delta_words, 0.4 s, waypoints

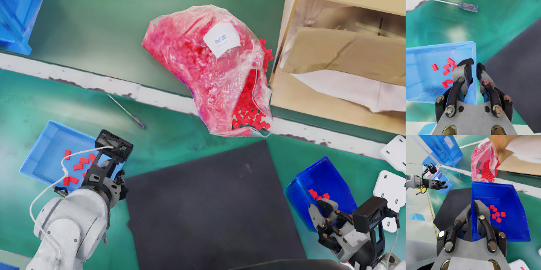R 213 892 87, -63 28 73, 75 45 48, 3. L -189 983 169, 13 84 53, 89 14 -43, 5. Camera 1025, 0 97 25, 100 0 0

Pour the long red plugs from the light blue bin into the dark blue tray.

R left 24 up 12 near 13 tipnear 10 ccw 2 tipleft 15 close 3 L close 5
